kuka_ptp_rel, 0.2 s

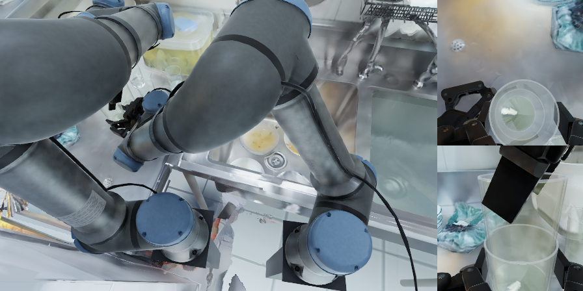R joints -17 -125 -102 -140 -90 179, 355 501 100, 30 94 -14, 95 -30 0, 65. L joints 101 -84 110 -96 -67 -134, 354 497 169, -38 32 -87, 64 77 1, 67. Camera -105 7 764, 48 14 -86, 15 -99 -7

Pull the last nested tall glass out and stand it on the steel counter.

R: PTP_REL {A1 -0.31, A2 -0.05, A3 0.10, A4 0.00, A5 -0.82, A6 -0.11}
R: GRIP(25.6)
L: GRIP(27.2)
